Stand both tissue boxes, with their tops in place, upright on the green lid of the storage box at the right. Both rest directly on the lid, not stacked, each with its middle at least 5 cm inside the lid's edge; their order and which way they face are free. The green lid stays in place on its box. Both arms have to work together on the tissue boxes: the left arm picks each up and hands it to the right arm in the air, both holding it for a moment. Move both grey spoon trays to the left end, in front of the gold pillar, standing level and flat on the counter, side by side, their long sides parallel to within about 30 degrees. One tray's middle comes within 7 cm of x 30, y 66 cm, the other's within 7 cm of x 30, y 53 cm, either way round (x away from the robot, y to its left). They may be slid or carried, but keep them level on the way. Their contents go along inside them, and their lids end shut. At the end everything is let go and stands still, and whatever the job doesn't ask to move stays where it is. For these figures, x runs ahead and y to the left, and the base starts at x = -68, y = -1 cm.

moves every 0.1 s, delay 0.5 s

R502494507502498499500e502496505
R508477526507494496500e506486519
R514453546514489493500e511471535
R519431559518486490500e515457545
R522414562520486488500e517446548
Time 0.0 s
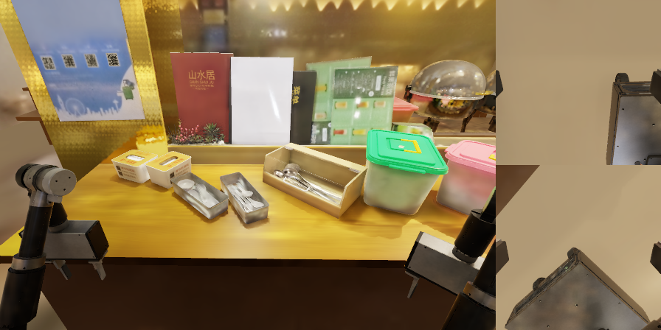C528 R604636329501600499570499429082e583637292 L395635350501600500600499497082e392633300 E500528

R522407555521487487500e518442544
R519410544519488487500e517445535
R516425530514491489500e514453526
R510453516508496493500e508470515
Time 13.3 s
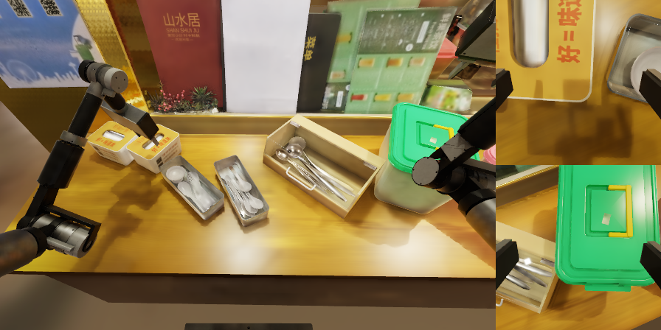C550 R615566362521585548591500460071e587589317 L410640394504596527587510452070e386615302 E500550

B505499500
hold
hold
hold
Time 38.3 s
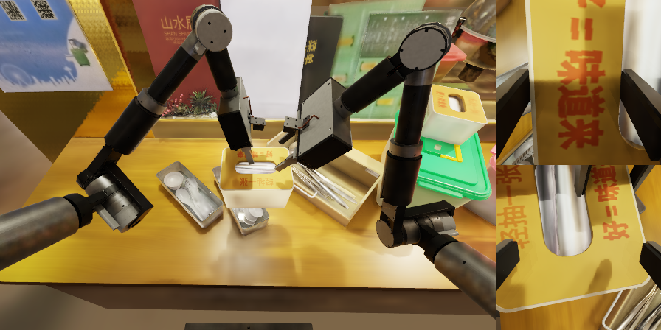C550 R517601335448584514511491599070e579620302 L504613349526596490501489401045e429596316 E500550

hold
L502494499
L503489499
L504488500e491481509
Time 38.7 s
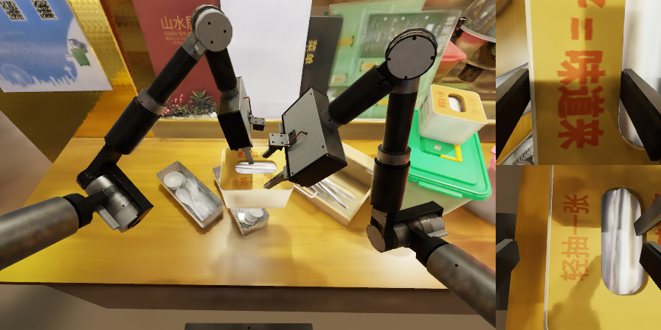C550 R511601327447584509499489599070e574621300 L504613349526596490501489401045e429596316 E500550

L504489500e488479511
L501488501
L502488500
L502488500
L501487500e493482507
L500489500e490482508
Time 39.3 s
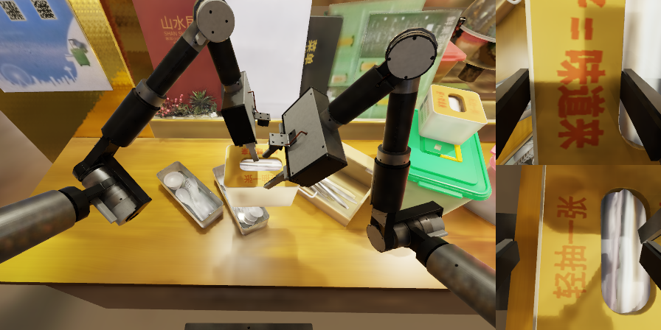C550 R511601327447584509499489599070e574621300 L507608348527596489500489401045e429592318 E500550

L498491502
L499495501
hold
hold
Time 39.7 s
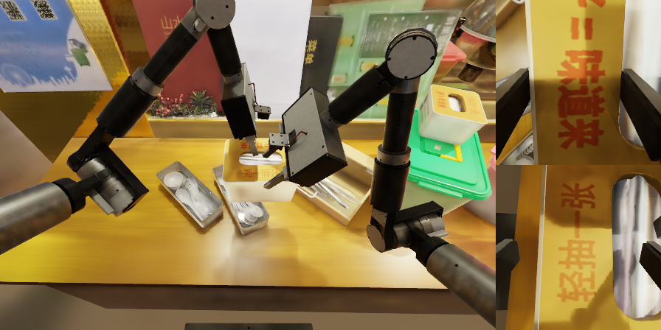C550 R511601327447584509499489599070e574621300 L507604348526596489501489401045e428587320 E500550

hold
R500500500500500500460
R500500500500500500460
R500500500500500500460
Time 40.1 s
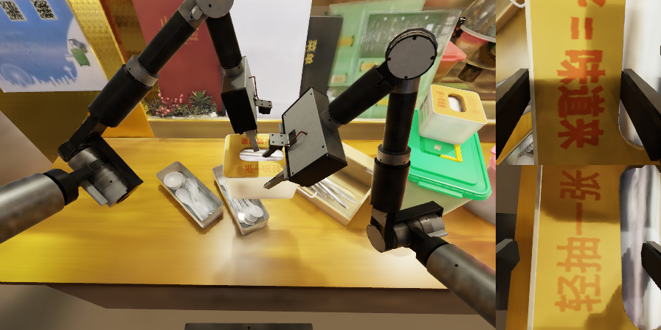C550 R511601327447584509499489599070e574621300 L507601348526596490501489401045e426582322 E500550

R500500500500500500460
R500499500500500500460
hold
hold
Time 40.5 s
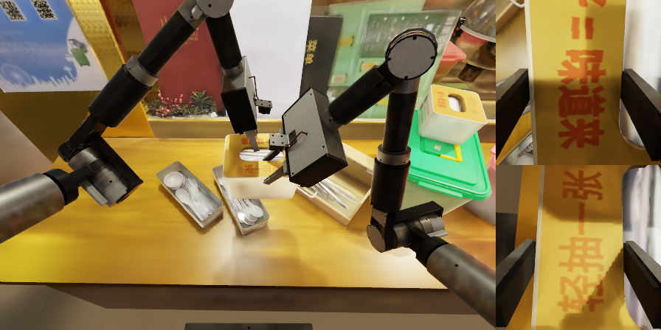C550 R511601327447584508499489599046e574621300 L507601348526596490501489401046e426582322 E500550

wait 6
L500500500500500500525
L500500500500500500525
L500499500500500500513
hold
hold
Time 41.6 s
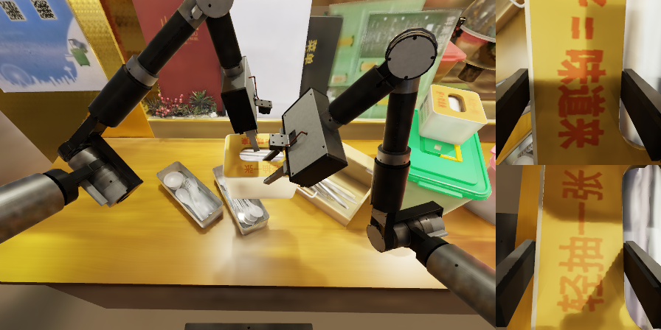C550 R511601327447584508499489599046e574621300 L507601348526596490501489401046e426582322 E500550

hold
L499494500
L498488500
L498486500
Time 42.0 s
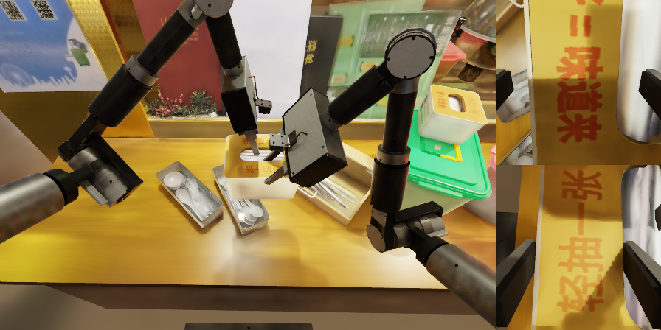C550 R512601327447585508499490599046e574621300 L507601348526596490501489401070e426582322 E500550

L498487501
L498486500e496485504
L498486500e495484504
L498492501
L500497500
hold
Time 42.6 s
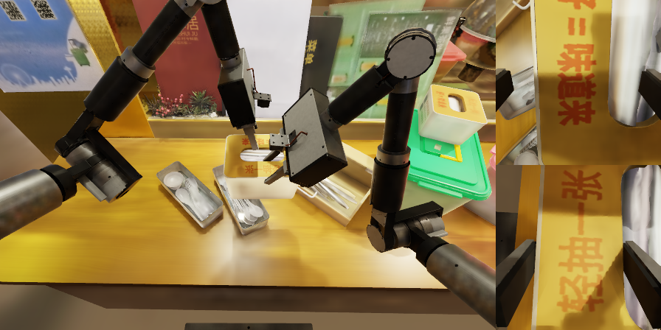C550 R512601327447585508499490599046e574621300 L506596348526596490501490401070e426579323 E500550

hold
R506501506500504499490e504500501
R524505521499514497490e514500504
R549508538498527495490e526500507
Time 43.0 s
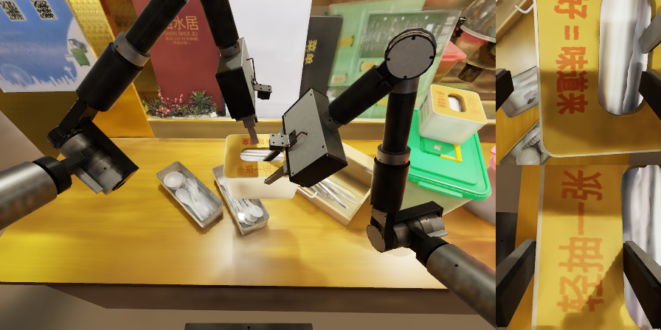C550 R512601327447585508499490599046e575621300 L506592348527596490500490401070e426575323 E500550

R573508550498539494490e537500509
R594505554499548494490e547498510
R612501551499554494490e553496509
R625496541501558496490e557494506
R627489527503558498490e557493502
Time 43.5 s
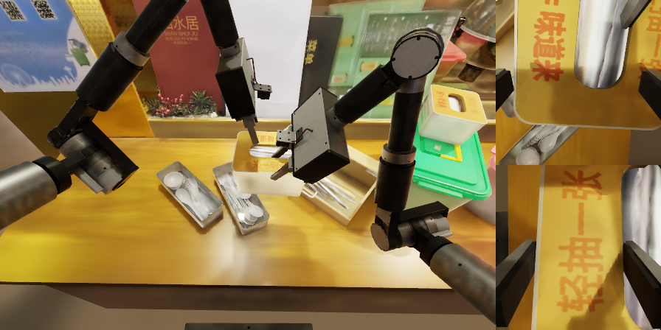C550 R519603333452586515515491599046e579621301 L506591348527596490500490401070e426575324 E500550

R625485512505556499490e555491500
R612482499507550500490e549491497
R592482491507542501490e541491496
R567485489506532501490e531492496
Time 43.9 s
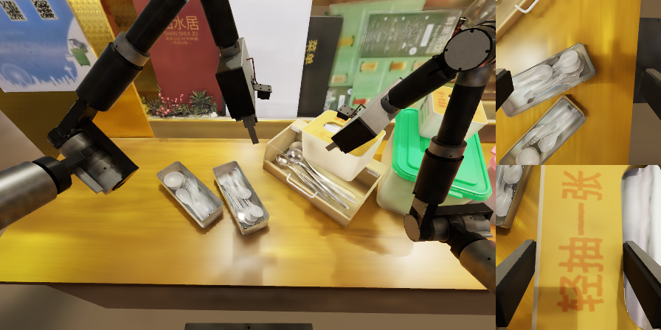C550 R562605355482590540579489561046e599620305 L506591348527596490500490401070e426575324 E500550

R540490492504519500490e519495497
R515496496501506500490e507498499
R502499499
hold
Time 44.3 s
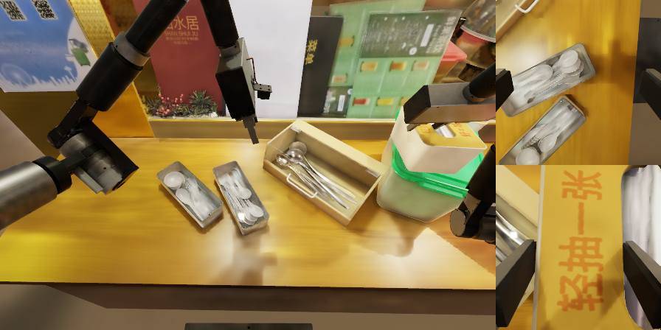C550 R613599359519587546598487483046e620617305 L506591348527596490500490401070e426575324 E500550

hold
hold
L502510504500498500500e500506499
L509536514500493499500e499523495
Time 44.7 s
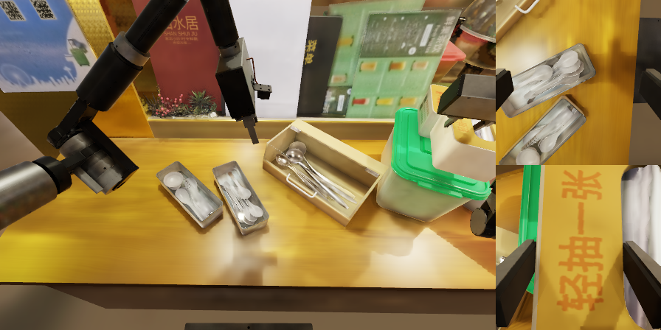C550 R627595357530585544591489460046e628615304 L506591348527596490500490401070e426576323 E500550

L516568523501487498500e498544489
L518594525502484498500e498560482
L518608519503485498500e497568474
L515610510504487498500e497567468
L512600500505491499500e497559466
L510578493504494500500e498545470
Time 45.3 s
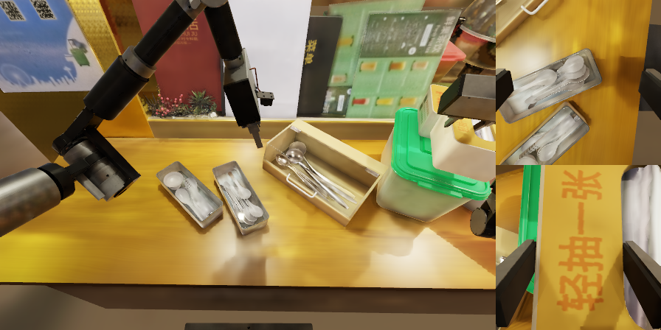C550 R627595357529585544591489460046e628615304 L510602352529595493508491401070e425583321 E500550

L506547492502497500500e499527480
L502518494e499511492
L500503498
hold
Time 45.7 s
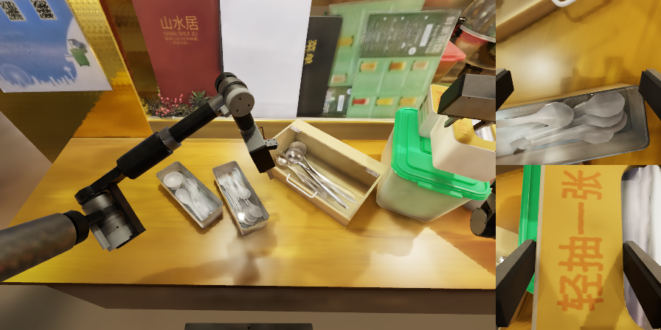C550 R627595357529585544591489460046e628615304 L517646361533594507530497405070e424608311 E500550

hold
hold
R501505502 L501505500500502500512
R502510505 L501510500500503500512
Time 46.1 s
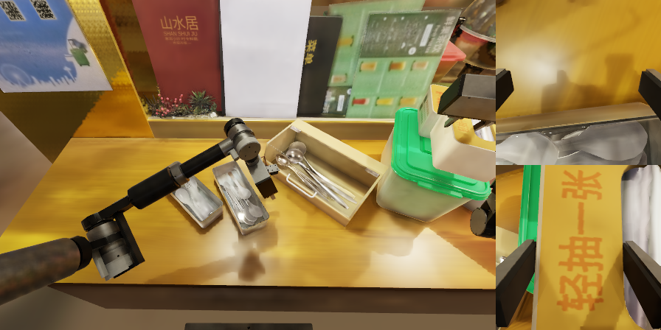C550 R627595357529585544591489460046e628615304 L519664359532594511533499406070e424619304 E500550

R503512505 L501512499500503500500
R503512504 L501512499500504499500
R501513503 L500512499
R501513502 L499513500
R501514501 L500513500
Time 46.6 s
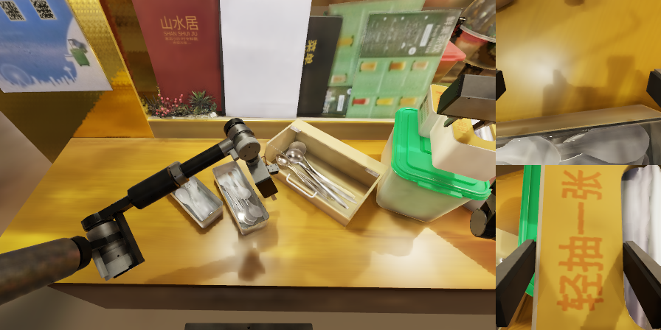C550 R628596358530584545591489460046e628616303 L520664359533594511532500405080e424620304 E500550

R500514500 L500513500
R500511499 L500512500
R500508499 L500512499
R500504500 L497511499
